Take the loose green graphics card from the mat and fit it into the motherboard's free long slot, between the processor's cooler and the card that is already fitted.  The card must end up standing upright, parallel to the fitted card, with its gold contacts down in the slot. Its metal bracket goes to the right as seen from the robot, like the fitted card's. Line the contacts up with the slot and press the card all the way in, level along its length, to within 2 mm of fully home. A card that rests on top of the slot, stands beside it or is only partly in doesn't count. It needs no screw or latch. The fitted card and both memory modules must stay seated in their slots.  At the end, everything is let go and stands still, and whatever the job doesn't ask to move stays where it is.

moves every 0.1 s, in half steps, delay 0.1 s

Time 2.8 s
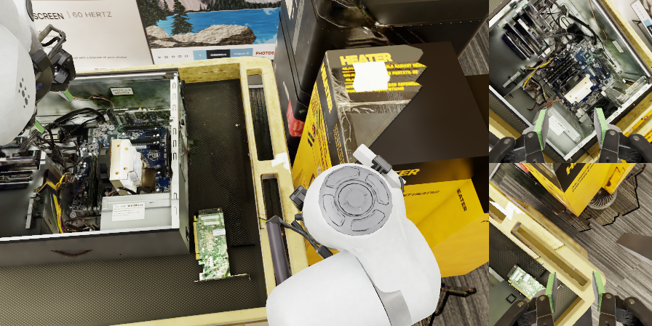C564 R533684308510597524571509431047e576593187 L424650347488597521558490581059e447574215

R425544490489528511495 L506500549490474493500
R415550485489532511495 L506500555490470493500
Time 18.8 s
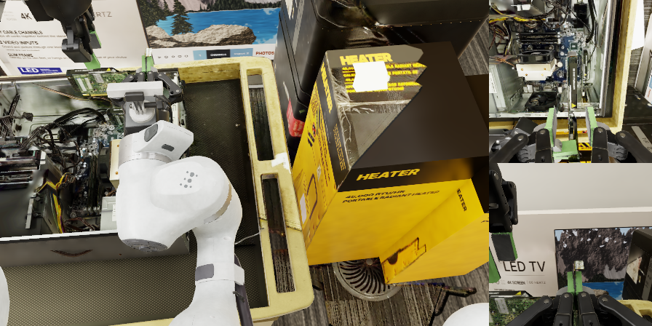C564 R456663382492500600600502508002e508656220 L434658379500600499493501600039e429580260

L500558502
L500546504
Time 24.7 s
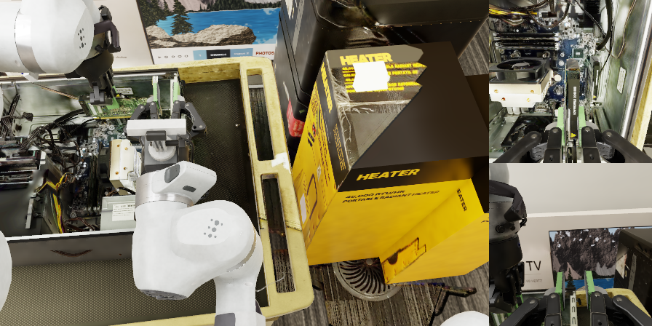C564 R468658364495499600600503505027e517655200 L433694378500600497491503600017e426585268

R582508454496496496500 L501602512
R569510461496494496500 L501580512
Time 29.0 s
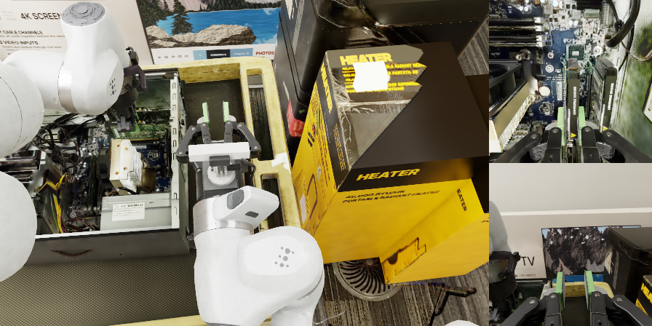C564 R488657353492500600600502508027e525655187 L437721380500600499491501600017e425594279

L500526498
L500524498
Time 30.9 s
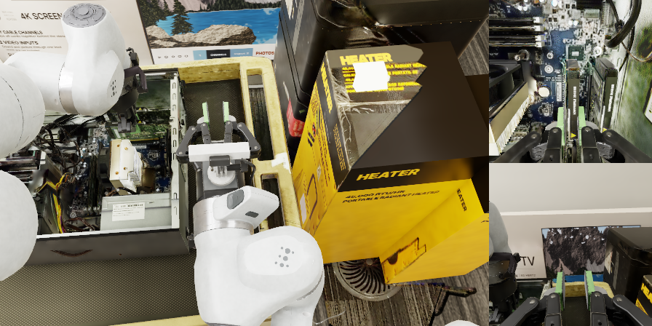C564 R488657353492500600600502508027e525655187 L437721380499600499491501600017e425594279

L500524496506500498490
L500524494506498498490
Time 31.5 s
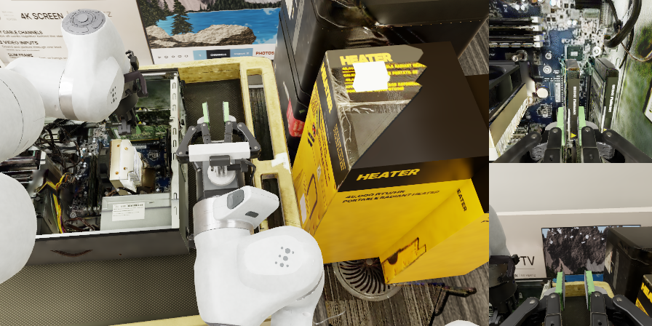C564 R488657353492500600600502508027e525654187 L437722380499600503491497600017e425593279

L500516494
L500510494
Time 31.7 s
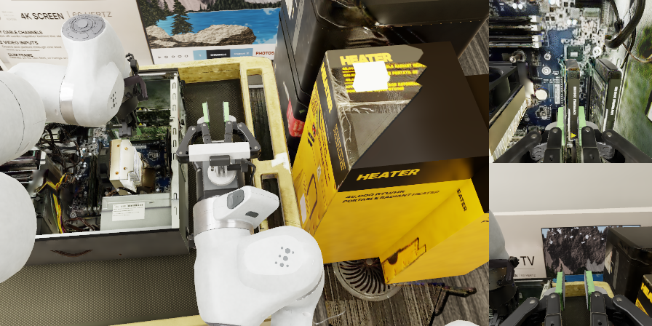C564 R488657353492500600600502508027e525654187 L437723380500600504491496600017e425593279

L500510494
L500510494
L500510494
L500510494
L500510494
L500510494
L500510494
L500510494
L500510494
L500506496
L500504496
L500500498500500500514
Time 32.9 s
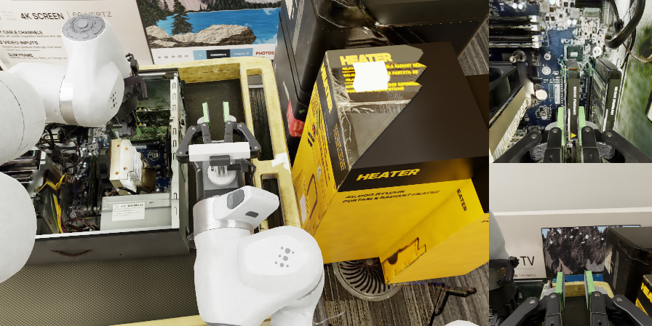C564 R488657353492500600600502508027e525654187 L437723380500600504491496600017e425593279

L500498498500500500507
L500482498500500500508
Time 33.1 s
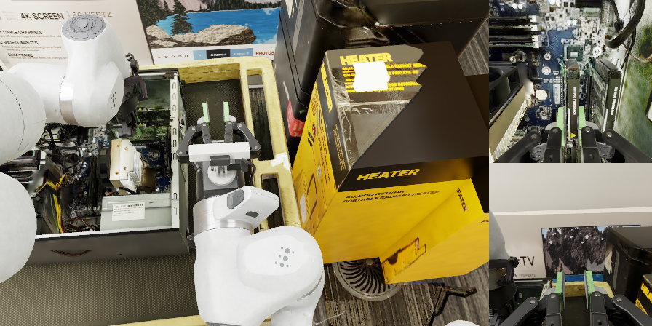C564 R488657353492500600600502508027e525654187 L437723380500600504491496600020e425593279

L500466498
L500448498
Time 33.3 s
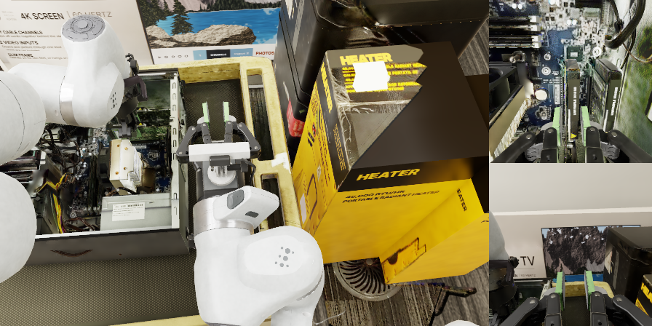C564 R488657353492500600600502508027e525654187 L437723380500600504491496600025e425593279

L500430498
L500394496498500500506
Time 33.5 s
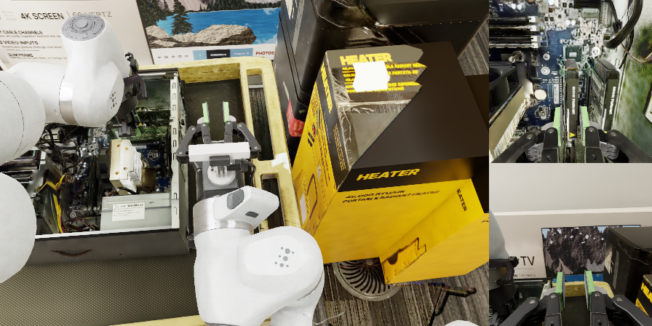C564 R488657353492500600600502508027e525654187 L437722380500600505491495599024e425593278

L501364490496500500506
L505332490498500498513
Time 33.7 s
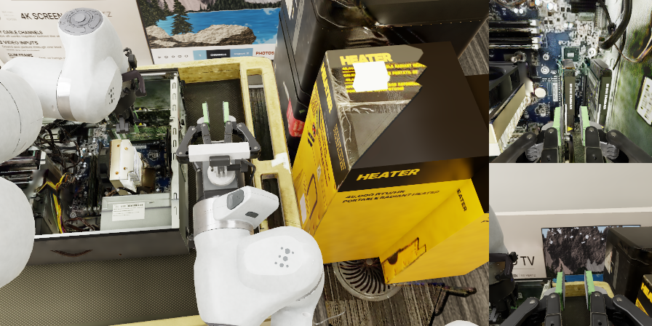C564 R488657353492500600600502508027e525654187 L436718381499600505491495599027e426591276

L507318486496502496507
L509360483496502496514
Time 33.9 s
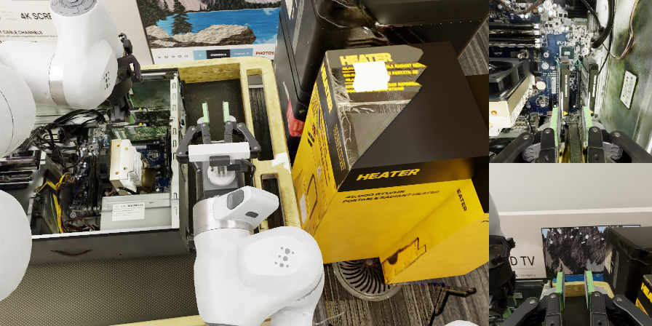C564 R488657353492500600600502508027e525654187 L436707382498600506490494599034e427588273

L509364481496504496507
L511366481494504494507
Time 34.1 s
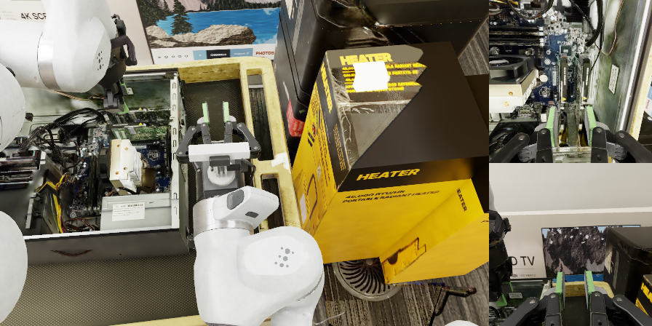C564 R488657353492500600600502508027e525654187 L436697382497600506489494599041e429585268

L513396483494504494500
L513424485494504494500
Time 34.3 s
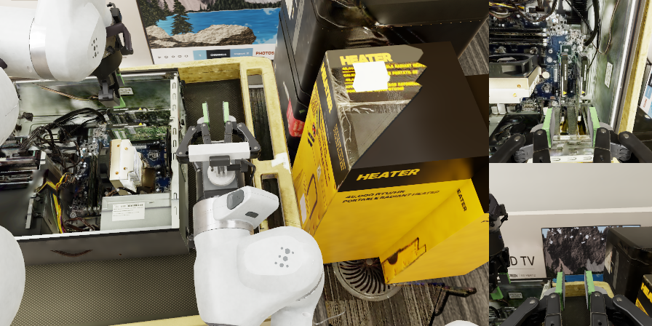C564 R488657353492500600600502508027e525654187 L435689382497600506489494599044e430583265

L515456485494506494500
L515476483495506492500
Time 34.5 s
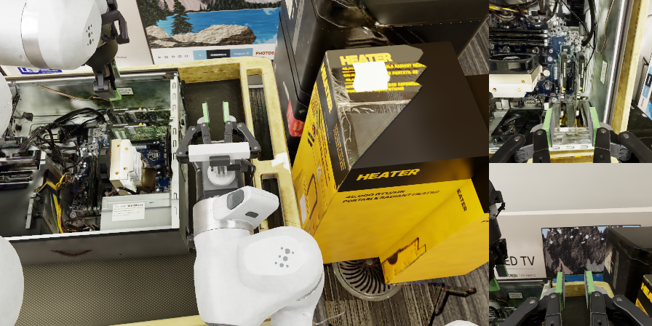C564 R488657353492500600600502508027e525654187 L435684382496600506489493599044e430582264

L515482485495506492500
L515482485495504492500
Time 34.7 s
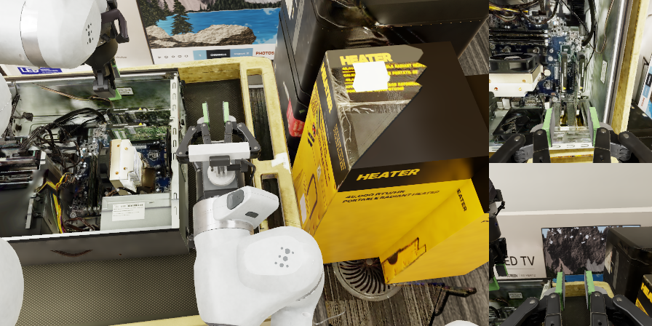C564 R488657353492500600600502508027e525654187 L436684381497600506489494599044e430582263

L511482487496504494500
L505482492
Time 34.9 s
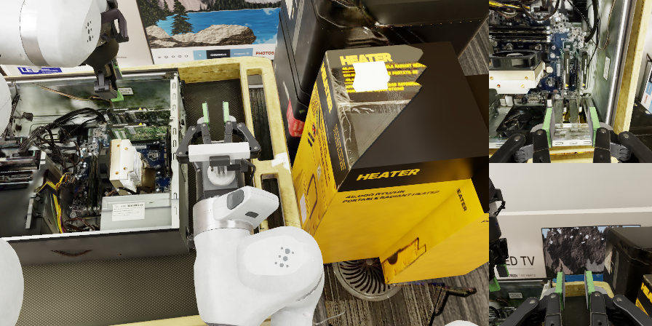C564 R488657353492500600600502508027e525654187 L437683381499600504490496599044e430582263

L500486494
L498492496
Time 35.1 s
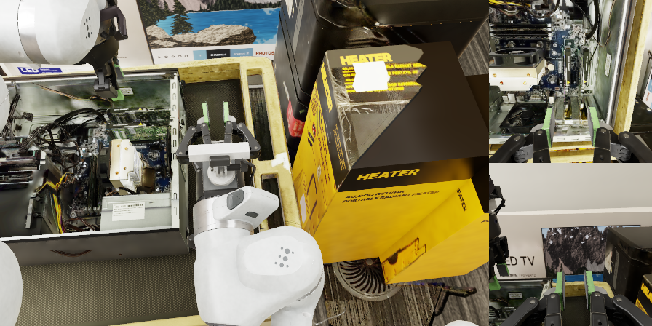C564 R488657353492500600600502508027e525654187 L437682380500600504491496600044e430582263

hold
hold
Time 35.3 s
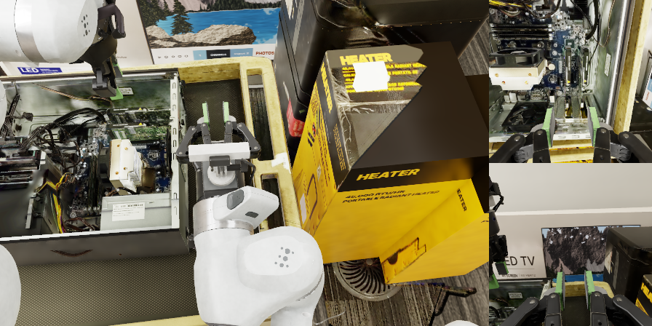C564 R488657353492500600600502508027e525654187 L437681380500600504491496600044e430581262

L500506498
L500506498
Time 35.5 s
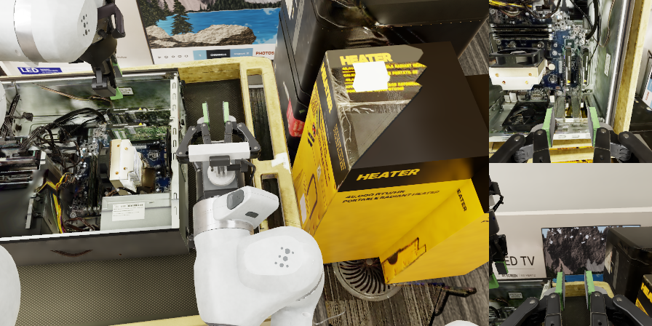C564 R488657353492500600600502508027e525654187 L437681380500600504491496600044e430581262

L500506498
L500506498
L500504500
hold
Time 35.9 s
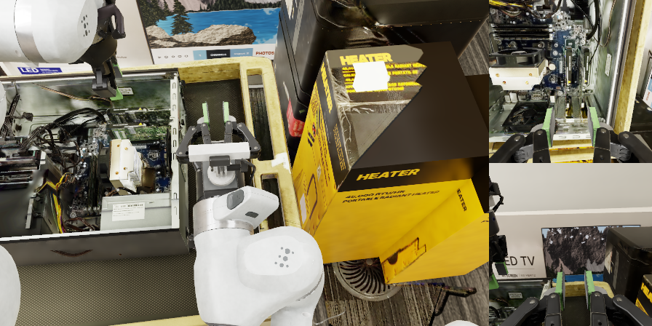C564 R488657353492500600600502508027e525654187 L437681379500600504491496600044e430581262

hold
hold
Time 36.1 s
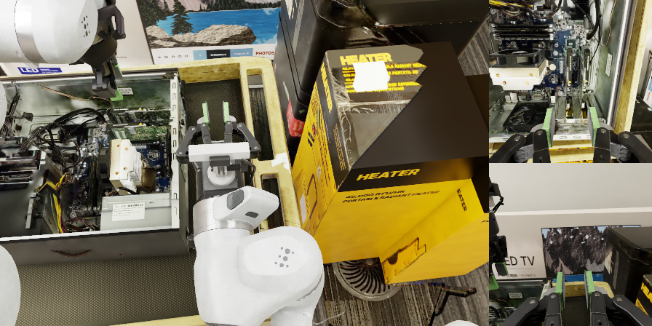C564 R488657353492500600600502508027e525654187 L437681379500600504491497600044e430581262

hold
hold
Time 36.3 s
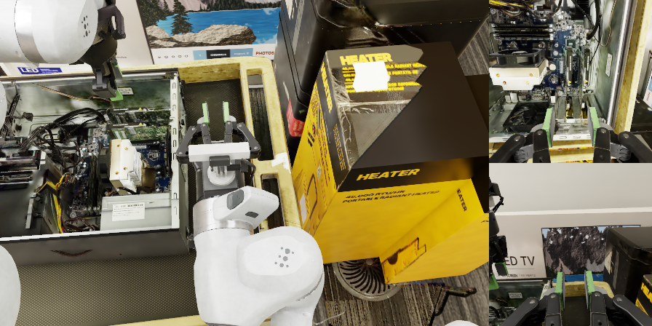C564 R488657353492500600600502508027e525654187 L437681379500600504491497600044e430581262

hold
hold
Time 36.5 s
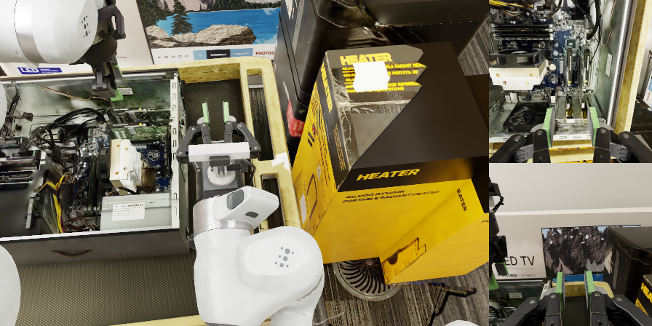C564 R488657353492500600600502508027e525654187 L437681379500600504491497600044e430581262

hold
hold
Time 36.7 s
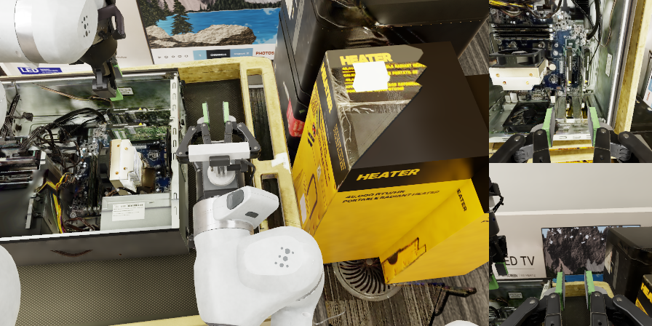C564 R488657353492500600600502508027e525654187 L437681379500600504491496600044e430581262

hold
hold
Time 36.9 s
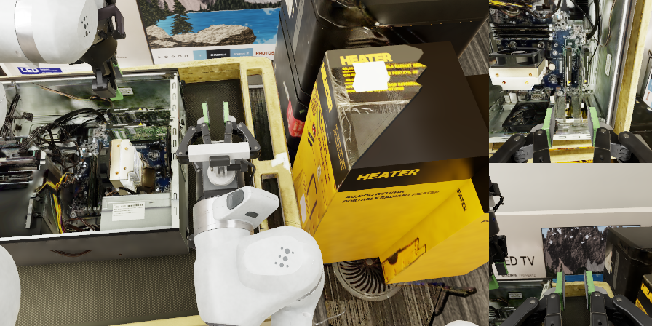C564 R488657353492500600600502508027e525654187 L437681380500600504491496600044e430581262

hold
hold
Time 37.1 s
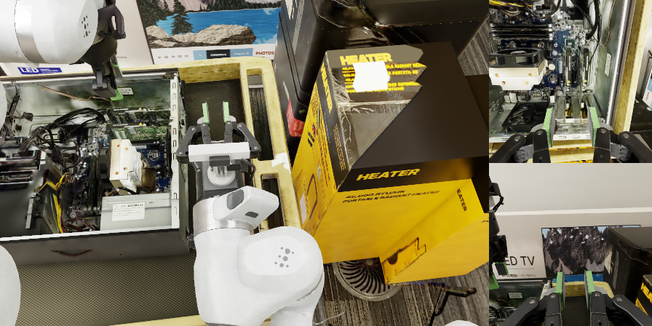C564 R488657353492500600600502508027e525654187 L437681380500600504491496600044e430581262

done
